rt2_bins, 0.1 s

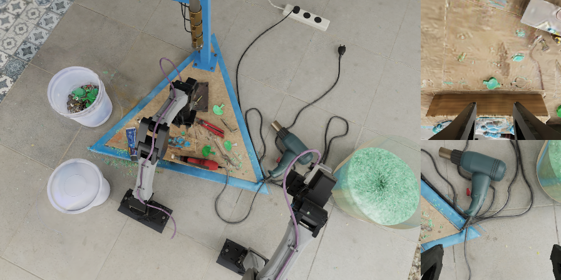R 318 -261 305, 48 -4 -88, -9 -100 0, 89. L 378 248 53, -27 -7 -96, 25 -97 0, 31. Camera 77 -31 1291, 23 11 -97, 44 -90 0

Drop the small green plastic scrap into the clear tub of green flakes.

0 128 128 128 128 128 128 0 127 128 128 128 129 129 167
